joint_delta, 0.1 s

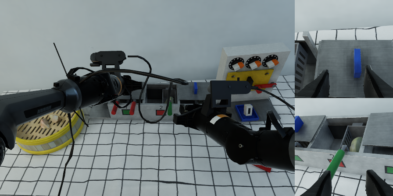R joints 37 94 -45 38 -23 -11, 386 -71 143, 83 33 -44, 23 -94 -26, 33. L joints -26 110 -77 58 22 -72, 498 117 138, 77 -5 -64, -6 -100 0, 32. Camera 5 20 564, 71 3 -70, -1 -100 -5

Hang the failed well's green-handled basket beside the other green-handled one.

R658621428827253262499 L484481502480519520501
